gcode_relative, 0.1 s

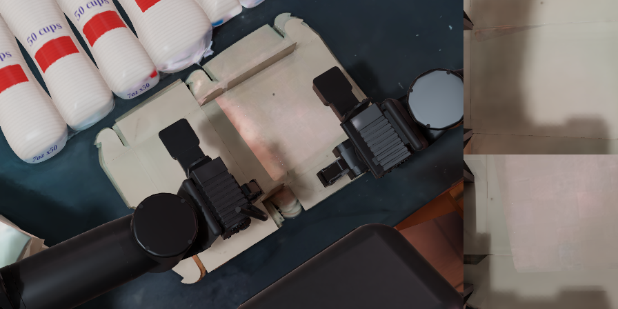R 236 -234 2, 1 -1 -100, 0 -100 1, 98. L 274 2 43, 0 0 -100, 0 -100 0, 97. Camera 165 50 1074, 17 -11 -98, -53 -85 0

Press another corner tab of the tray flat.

T1 G91 G1 X0.0 Y0.0 Z0.0 A0.0 B0.0 C0.0 S96.0
T2 G91 G1 X0.6 Y-15.2 Z-1.4 A0.0 B-0.1 C-0.2 S96.2
